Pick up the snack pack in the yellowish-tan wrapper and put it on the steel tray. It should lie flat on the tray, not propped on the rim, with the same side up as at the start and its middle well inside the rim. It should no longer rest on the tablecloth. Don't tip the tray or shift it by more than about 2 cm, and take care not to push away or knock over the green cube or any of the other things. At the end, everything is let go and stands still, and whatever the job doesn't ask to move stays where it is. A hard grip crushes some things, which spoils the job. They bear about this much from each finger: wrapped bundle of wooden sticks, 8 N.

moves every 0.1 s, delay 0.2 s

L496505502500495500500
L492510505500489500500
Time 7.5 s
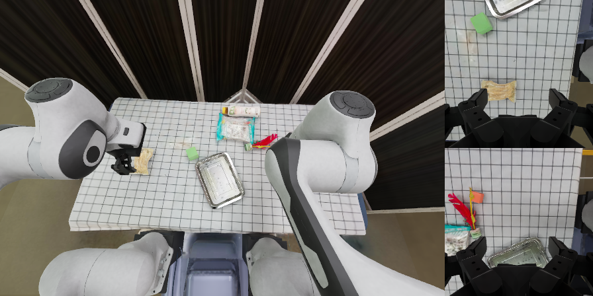C567 R556638294502600500495500400085e549553176 L427639299499600498497498400085e425552183

L482524511500476500500
L473537517500465500500
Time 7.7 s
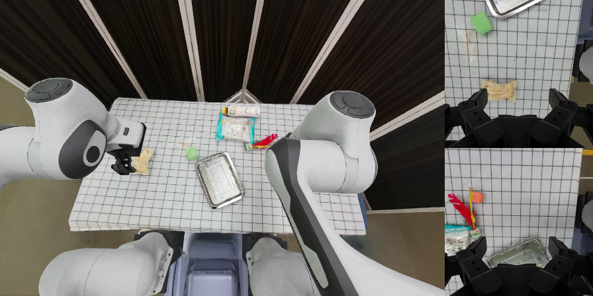C567 R556638294502600500495500400085e549553176 L427639300499600498500498400085e425552183

L466551521500455500500
L464559522500449500500
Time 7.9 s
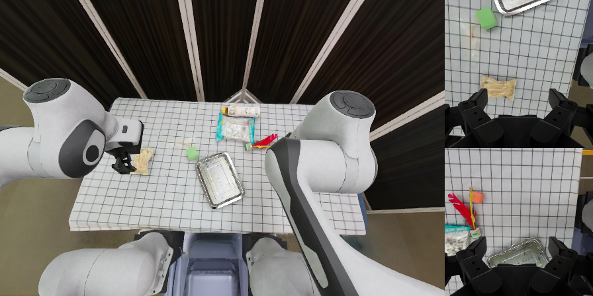C567 R556638294502600500495500400085e549553176 L423642302499600499515499401085e426551186

L465563523499446500500
L467564523499445499500
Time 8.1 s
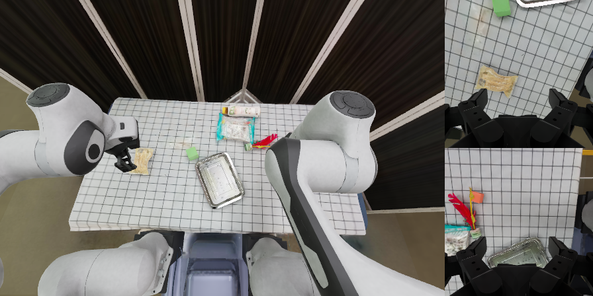C567 R556638294502600500495500400085e549553176 L419647304499600500532500405085e428549190

L470565523499445499500
L472566522500445499500
